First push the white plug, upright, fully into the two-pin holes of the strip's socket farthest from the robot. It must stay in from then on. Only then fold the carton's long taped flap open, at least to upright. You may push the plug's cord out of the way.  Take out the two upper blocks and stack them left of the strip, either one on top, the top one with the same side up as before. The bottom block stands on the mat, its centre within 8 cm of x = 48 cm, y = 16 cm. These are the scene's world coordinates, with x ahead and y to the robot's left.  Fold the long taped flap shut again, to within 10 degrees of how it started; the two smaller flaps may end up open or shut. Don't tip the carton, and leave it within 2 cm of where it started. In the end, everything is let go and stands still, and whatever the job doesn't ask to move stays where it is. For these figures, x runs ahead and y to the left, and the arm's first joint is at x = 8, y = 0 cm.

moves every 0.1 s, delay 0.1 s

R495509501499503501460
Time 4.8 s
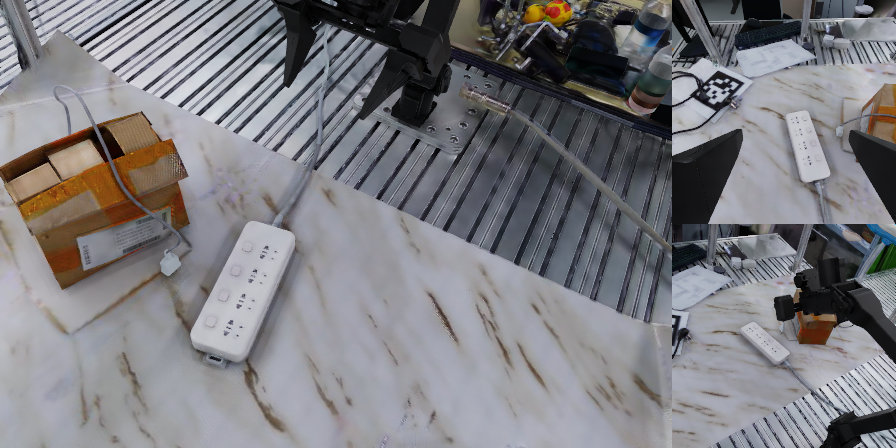C553 R501595360463563432413502549087

R490518501499505501460
R481535502499510502464
R474544503497513503486
R469553504497516503506
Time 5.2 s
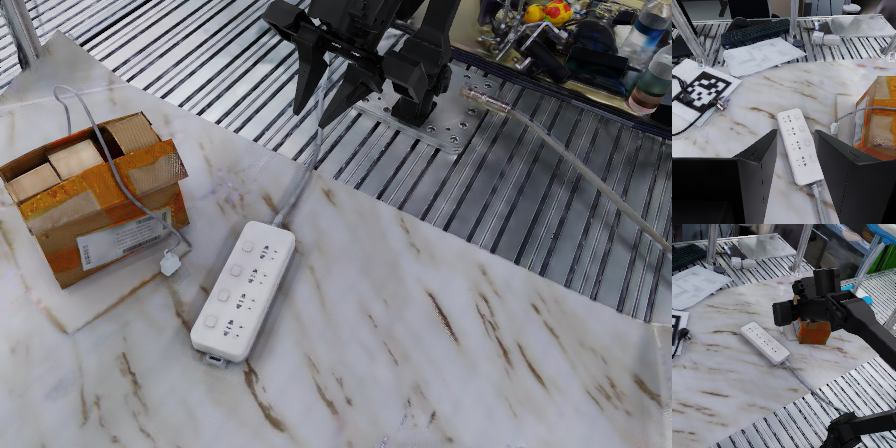C553 R496605361455562435418501557033

R468555505497516504500
R468556504497517504500
R468556504497517504500
R468554502496515503500
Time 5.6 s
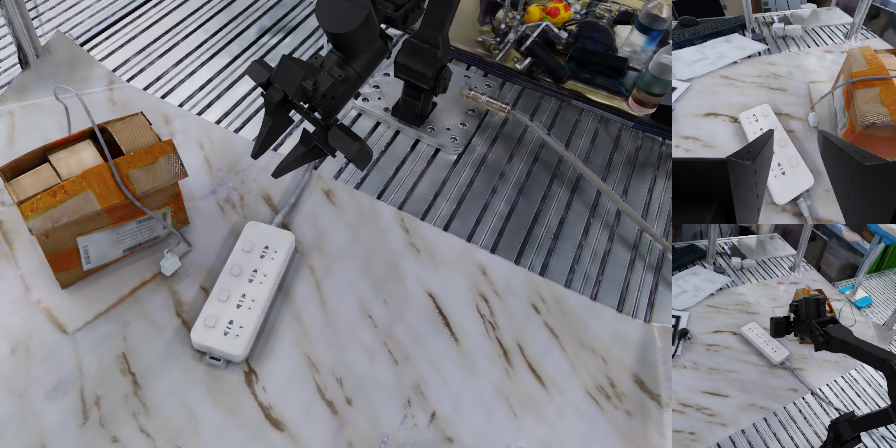C553 R482630363436555447435499576035

R468553501497514503500
R470546497498510503500
R472541492499507502500
R473534488499503501500
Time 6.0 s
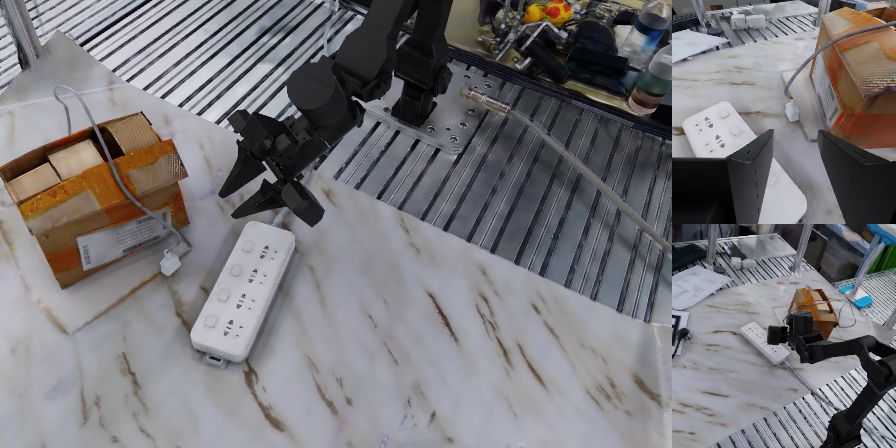C553 R471647363427552455447499585035

R474531485
R481523488
R487516491
R494507495
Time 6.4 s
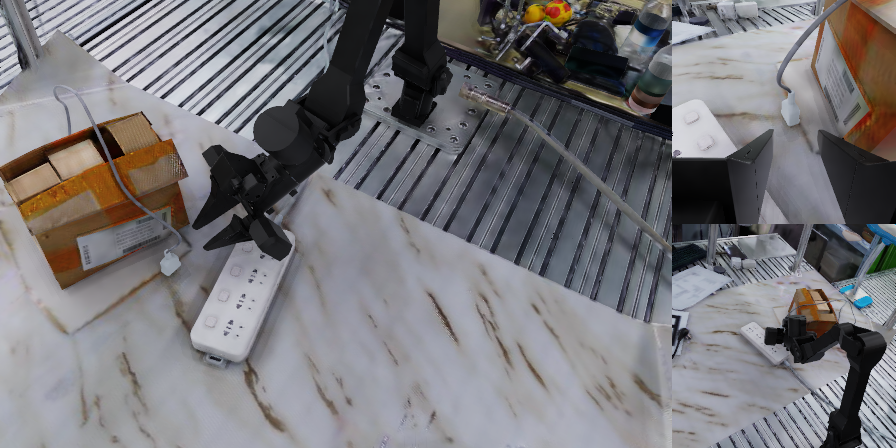C553 R462660358426551456448499586035

R497502498
hold
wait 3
R494502495498503502500
R487505491497506504500
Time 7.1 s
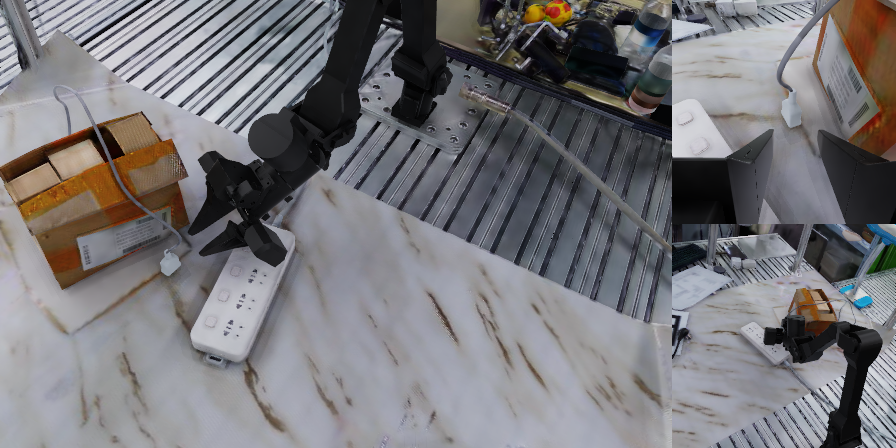C553 R461661357426551456448499586035

R485505490497505504500
R486505492498504503500
R488506494
R489506494
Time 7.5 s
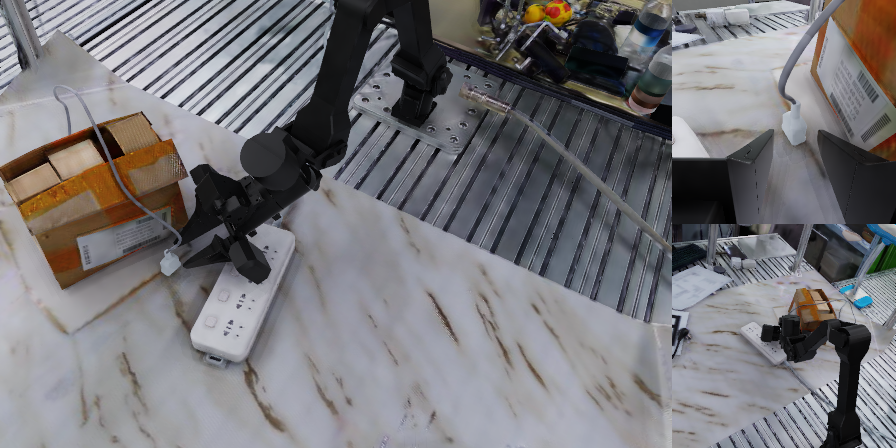C553 R455663353421546459453499589035

R490506494
R491505495
R495503497
R499501499
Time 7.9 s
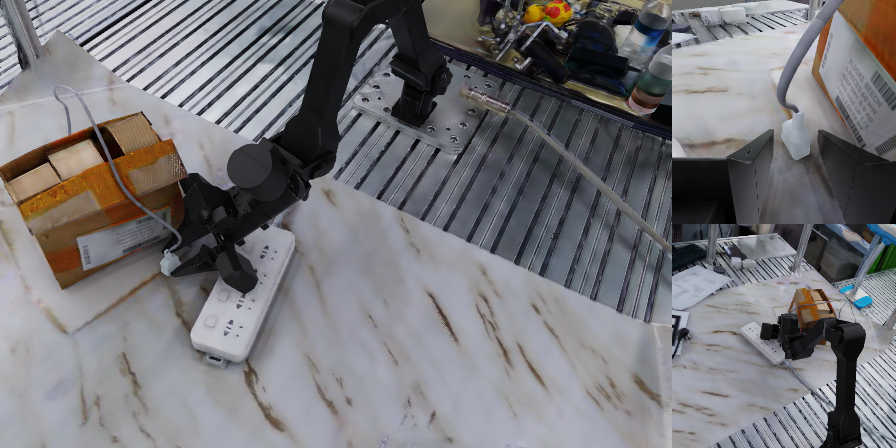C553 R451665351421546460454499589035

hold
hold
R499501500500500500464
R499501500500500500465
